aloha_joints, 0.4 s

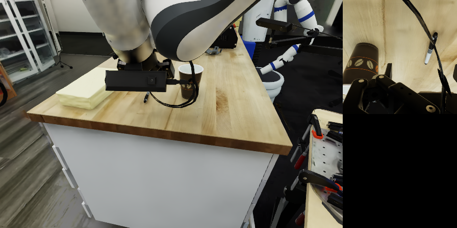R joints 37 31 -5 -93 -39 113 114, 632 230 96, 27 -56 -79, 89 45 -1, 88. Camera 290 626 333, 46 -68 -57, -83 -56 -1
[0.643, 0.543, -0.095, -1.624, -0.679, 1.972, 1.992, 1.00]

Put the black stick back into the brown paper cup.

[0.606, 0.565, -0.070, -1.569, -0.620, 2.002, 1.918, 1.00]
